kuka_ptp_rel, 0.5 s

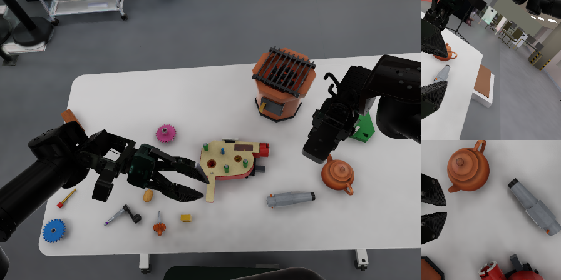R joints -75 -46 86 -85 18 -16 76, 494 -213 91, 3 -1 -100, 54 84 1, 10. L joints -58 49 -84 -65 19 -74 -47, 352 79 176, -26 -92 -30, -56 40 -73, 38. Camera 155 -3 854, 42 9 -90, 3 -100 -9

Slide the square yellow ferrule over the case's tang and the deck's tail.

R: GRIP(10.1)
L: PTP_REL {A1 14.23, A2 5.78, A3 3.34, A4 -3.39, A5 0.26, A6 -2.47, A7 15.86}
L: GRIP(38.5)
